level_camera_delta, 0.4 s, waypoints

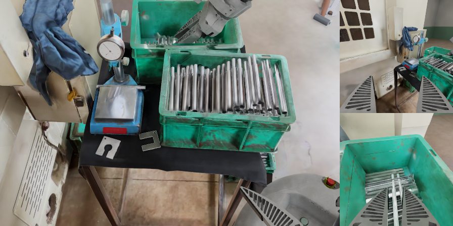R 25 689 697, -59 79 15, 24 0 97, 36. L 84 538 142, -72 37 59, 63 0 78, 119. Camera 765, 0 84 55, 100 0 0

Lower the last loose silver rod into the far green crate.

R516404500506500525540 L500500500
